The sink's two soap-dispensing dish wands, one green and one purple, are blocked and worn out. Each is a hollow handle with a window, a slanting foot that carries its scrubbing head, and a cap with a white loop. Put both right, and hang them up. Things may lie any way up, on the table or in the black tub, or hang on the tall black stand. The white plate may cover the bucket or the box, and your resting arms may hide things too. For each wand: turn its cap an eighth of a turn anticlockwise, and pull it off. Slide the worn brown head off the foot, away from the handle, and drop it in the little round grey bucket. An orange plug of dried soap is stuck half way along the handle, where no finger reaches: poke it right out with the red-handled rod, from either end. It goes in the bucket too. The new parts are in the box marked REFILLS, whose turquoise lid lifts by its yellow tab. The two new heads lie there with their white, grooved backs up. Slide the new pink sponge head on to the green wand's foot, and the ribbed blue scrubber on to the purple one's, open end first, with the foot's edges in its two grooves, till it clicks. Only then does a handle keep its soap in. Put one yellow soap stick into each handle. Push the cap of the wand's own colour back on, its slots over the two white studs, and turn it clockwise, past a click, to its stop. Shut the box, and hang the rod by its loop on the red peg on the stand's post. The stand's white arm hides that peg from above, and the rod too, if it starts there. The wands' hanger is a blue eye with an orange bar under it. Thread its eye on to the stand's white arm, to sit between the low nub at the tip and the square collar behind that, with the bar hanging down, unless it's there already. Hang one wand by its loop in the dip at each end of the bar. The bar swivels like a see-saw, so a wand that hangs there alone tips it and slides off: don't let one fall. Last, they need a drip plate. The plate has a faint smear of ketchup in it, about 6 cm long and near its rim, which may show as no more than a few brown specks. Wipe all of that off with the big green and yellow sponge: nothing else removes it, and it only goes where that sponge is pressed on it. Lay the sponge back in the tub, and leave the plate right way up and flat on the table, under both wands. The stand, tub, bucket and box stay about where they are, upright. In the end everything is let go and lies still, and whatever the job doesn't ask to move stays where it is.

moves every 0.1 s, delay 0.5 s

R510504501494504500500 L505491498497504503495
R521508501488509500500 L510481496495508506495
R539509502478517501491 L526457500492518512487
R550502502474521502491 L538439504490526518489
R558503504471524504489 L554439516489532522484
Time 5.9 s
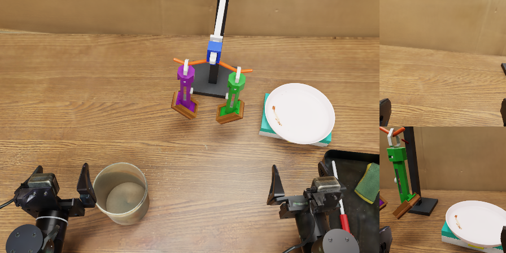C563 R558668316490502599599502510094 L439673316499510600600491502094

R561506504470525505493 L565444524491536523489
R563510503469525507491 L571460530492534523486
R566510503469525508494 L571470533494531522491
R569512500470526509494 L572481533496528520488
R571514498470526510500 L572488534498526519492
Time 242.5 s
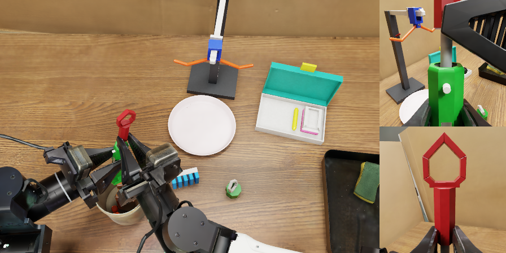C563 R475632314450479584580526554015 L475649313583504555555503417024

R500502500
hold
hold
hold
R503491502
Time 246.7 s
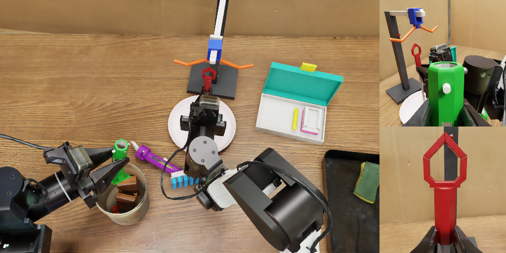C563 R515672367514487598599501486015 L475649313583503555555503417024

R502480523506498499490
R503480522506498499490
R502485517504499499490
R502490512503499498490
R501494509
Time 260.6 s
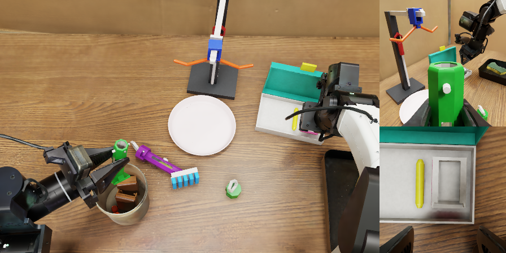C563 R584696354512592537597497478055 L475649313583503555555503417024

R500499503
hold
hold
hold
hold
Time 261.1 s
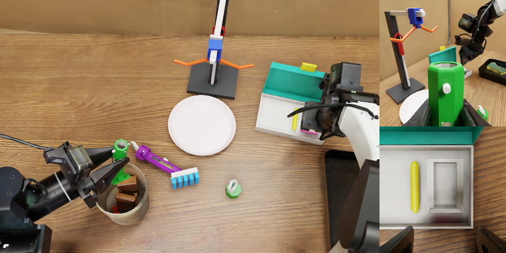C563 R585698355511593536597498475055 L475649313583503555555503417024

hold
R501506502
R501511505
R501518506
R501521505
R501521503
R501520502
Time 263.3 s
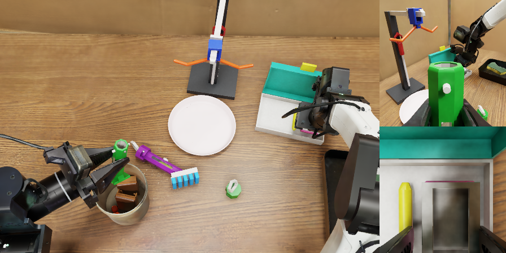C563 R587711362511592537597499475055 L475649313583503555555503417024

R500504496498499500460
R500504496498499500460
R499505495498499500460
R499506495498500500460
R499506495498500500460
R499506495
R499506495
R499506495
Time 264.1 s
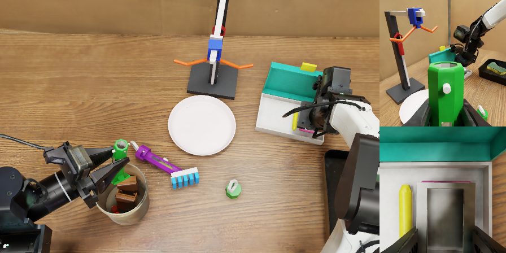C563 R587711363510592538597499475045 L475649313583503555555503417024

R499506495
R499506495
R499506495
R499506495
R499506495
R499496495
R499486495
R499470495498498500490
R499453498499497499490
R496448499499483497490
R494446502500469496490
R491451500500458496490
R489458500500452497490
R487464498501448499490
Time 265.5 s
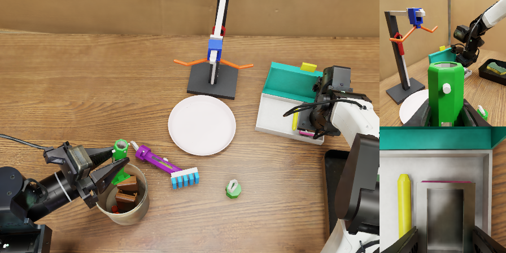C563 R586710359509595531597499475045 L475649313583503555555503417024

R486467498502446501490
R485472496503446503490
R484476495503445505490
R484480494504445507490
R484484494505445508490
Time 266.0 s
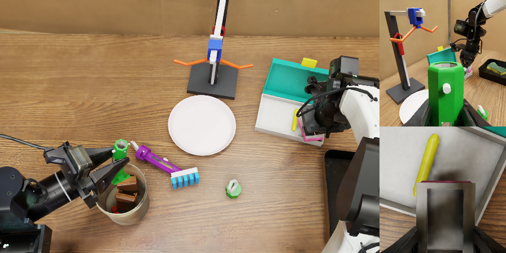C563 R583702352500599517599497514045 L475649313583503555555503417024

R483489493506446510490
R482491492507446512490
R482492492509446514490
R483493492511447516490
R485504495512454516490
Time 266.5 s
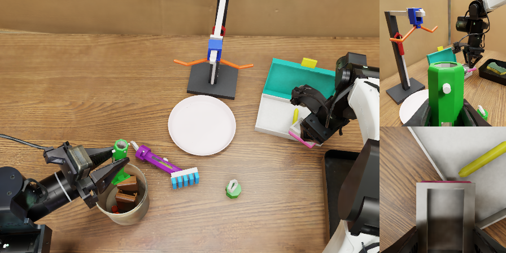C563 R579697345486599506570506571045 L475649313583503555555503417024

R486513498512461515490
R489520499509474511490
R491524499506485508490
R494519500504492505490
R495513500502496504490
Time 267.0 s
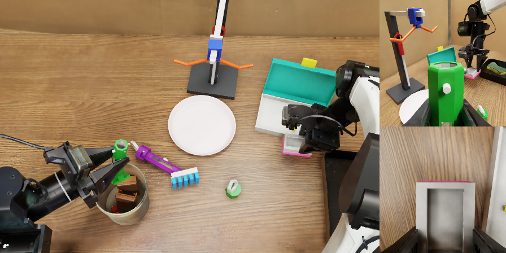C563 R574699338470595493513511599045 L475649313583503555555503417024

R496509501502498503490
R496508501502499503490
R496504500501500503490
R496500500501500503490
R496497502501500503490
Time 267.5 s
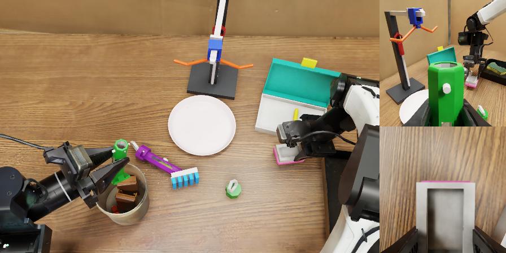C563 R572709337463593491485504599045 L475649313583503555555503417024

R496496502501500503490
R497496502502500503521
R497496504502500502521
R497496503502500502519
R498496502
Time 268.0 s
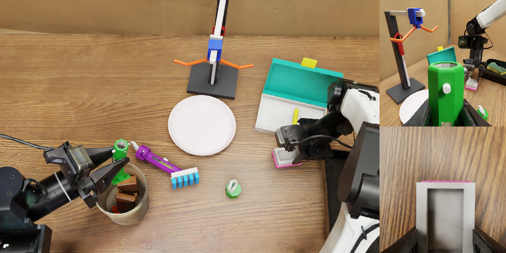C563 R571712337463593490484504599045 L475649313583503555555503417024

R499496502
R500497501
R501497501
R501497501
R501497501
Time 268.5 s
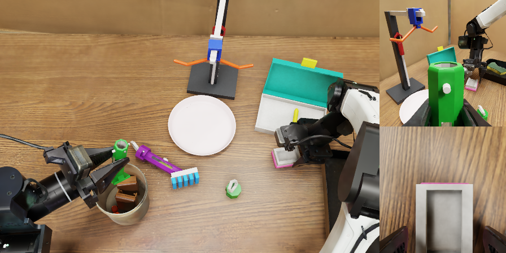C563 R571712337461592491484503599065 L475649313583503555555503417024

R501498501
R501498501
R501498501
R501498501
R500498501
R500498501
R500498501
R500498501
R500498501
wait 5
R500490500
R500480500
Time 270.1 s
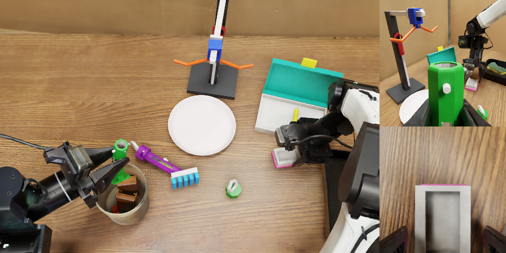C563 R571712338461592492484502599066 L475649313583503555555503417024

R499466500498503498500
R498458501498505496500
R498468499492517490500
R499481495486527484500
R497495491481536479500
R498501489481541476500
R500501489484544473500
R502500487485546472500
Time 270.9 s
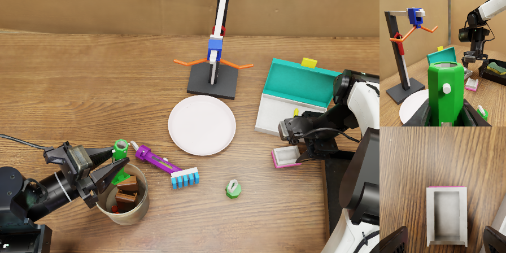C563 R571701337462592491488504599066 L475649313583503555555503417024

R502502484488547471500
R503504483490548470500
R504504483494548470500
R504504485497548469500
R505503485501548469500
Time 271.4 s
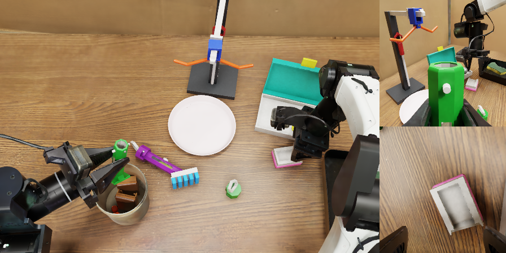C563 R569698335480597486532520593066 L475649313583503555555503417024

R506502486505547468500
R506501487509546468500
R507500490513546468500
R508500492517545469500
R508499493520544470500
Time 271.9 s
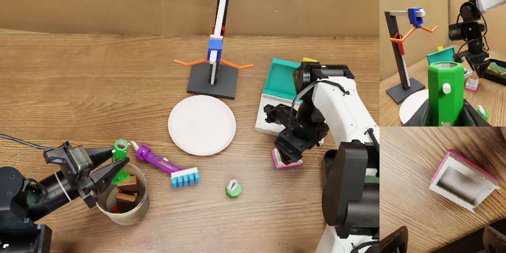C563 R568698331504598481581508559066 L475649313583503555555503417024

R508498495524543471505
R508497496527542471505
R508496498530540472500
R509495500533539473500
R509493503536537475500
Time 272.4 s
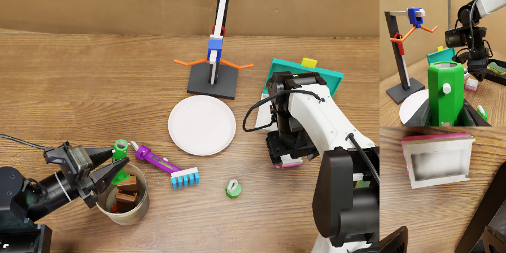C563 R568698327529594482596472508066 L475649313583503555555503417024

R509492504538536476500
R507490508541534478500
R506489511543532479500
R504487518545529481500
R502485523547527482500
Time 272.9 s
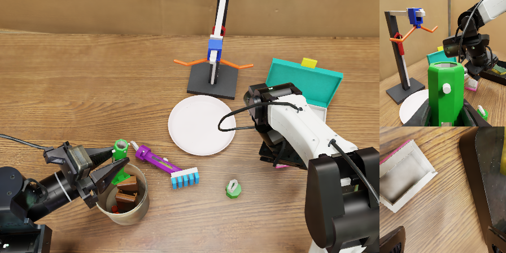C563 R568698326551585490573450453070 L475649313583503555555503417024

R498497528539521485500
R494508533531516488500
R496520526519509491500
R498525515511504493500
R500517507505501494500
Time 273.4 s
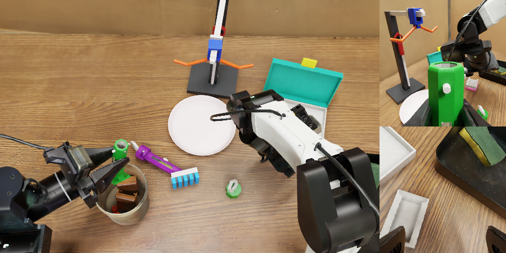C563 R569694330569573504534472410070 L475649313583503555555503417024

R501512501501500493500
R502509498499499493500
R502510499498498493500
R501509498498498493500
R501509498497498493500
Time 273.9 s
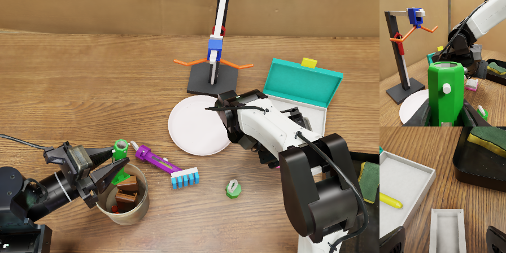C563 R568697339575565513516501401070 L475649313583503555555503417024

R501508498498499495500
R501504500499499497500
hold
hold
hold
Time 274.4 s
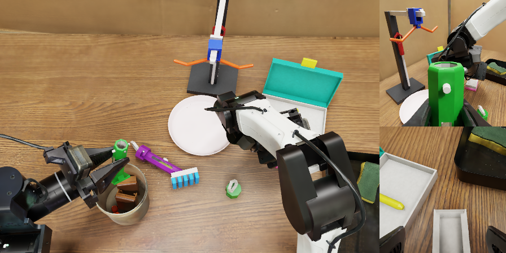C563 R568698340577563513515502401070 L475649313583503555555503417024

hold
hold
hold
hold
R500508499
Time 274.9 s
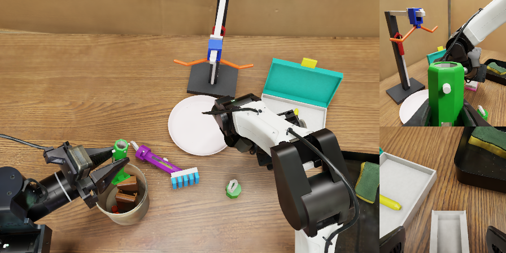C563 R569699339579560513516500401070 L475649313583503555555503417024

R500516498
R500521496
R500522495498501499500
R500514496
R500506498
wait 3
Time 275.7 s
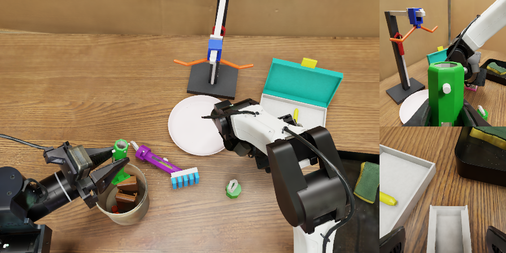C563 R568705339579560513517500401070 L475649313583503555555503417024

R500502500
R500506500
R500510500
R501512498
R501509498
R501507498
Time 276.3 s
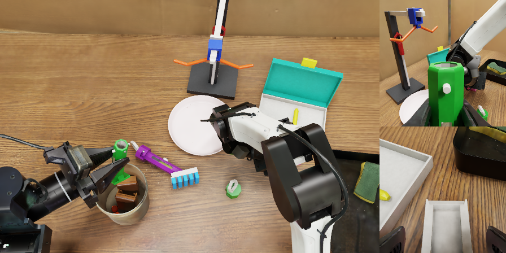C563 R568707339579560512516499401070 L475649313583503555555503417024

R500507499
R500508499
R500509499
R501509499
R501506499
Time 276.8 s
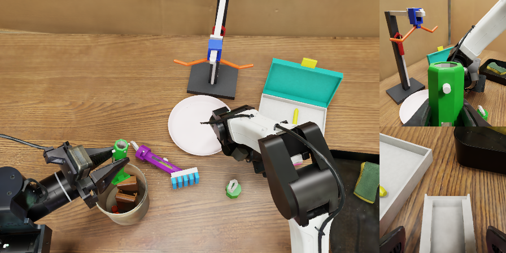C563 R568711339579560513516500401070 L475649313583503555555503417024

R501503499
hold
hold
hold
hold
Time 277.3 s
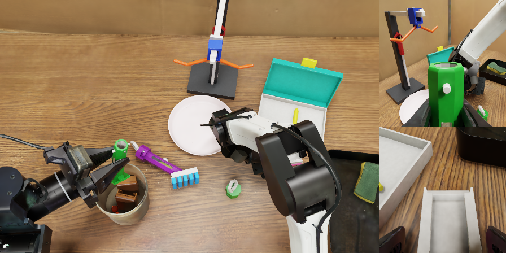C563 R568714339579560513516500401070 L475649313583503555555503417024

R500501499499500500460
R500501499500500500460
R500500499500500500460
R500500500500500500460
R500500500500500500460
R500500500500500500460
hold
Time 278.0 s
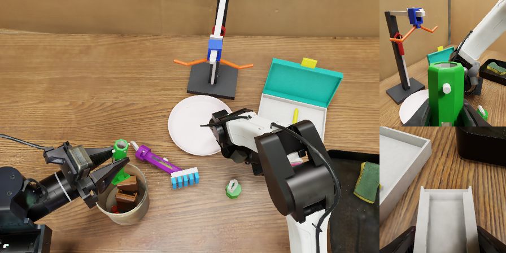C563 R568714339579560513516500401049 L475649313583503555555503417024

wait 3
R500490500
R500480499
R499464500499498500490
R497449503500496501490
R492445506494484501490 L498497504494500498490
R487448507487473499490 L497494507487501495490
R486456501478464495490 L495491515476502491490
